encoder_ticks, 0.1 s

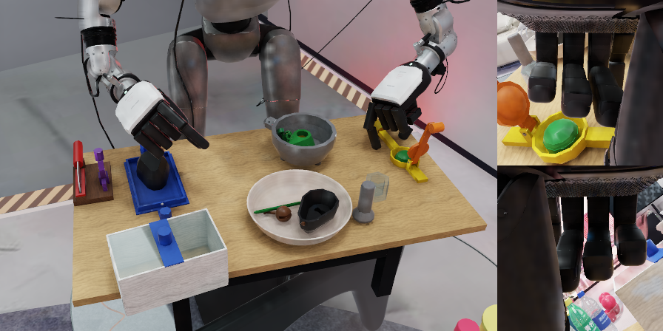R joints 12 -46 -10 -6 -33 -40 -52, 182 -144 317, 41 75 -52, 85 -10 52, 63, tips 7 74 203, -10 190 197, -14 78 131, -32 79 122, -51 87 115. L joints -18 78 -32 33 83 -9 79, 115 286 193, -12 3 -99, -18 98 5, 54, tips -53 -82 192, -71 -187 184, -50 -79 119, -66 -78 108, -83 -83 96. Camera 949 -281 874, -76 22 -62, 28 96 0
2184,1530,1934,1984,1675,1594,1459,63,7,74,203,-10,190,197,-14,78,131,-32,79,122,-51,87,115,1842,2936,1684,2419,2997,1951,2947,54,-53,-82,192,-71,-187,184,-50,-79,119,-66,-78,108,-83,-83,96

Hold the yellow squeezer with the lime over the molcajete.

2173,1627,1942,1787,1693,1852,1560,63,7,74,203,-10,190,197,-14,78,131,-32,79,122,-51,87,115,1816,2913,1672,2438,3010,1945,2936,7,-56,-91,194,-70,-169,185,-50,-79,119,-66,-78,108,-83,-83,96
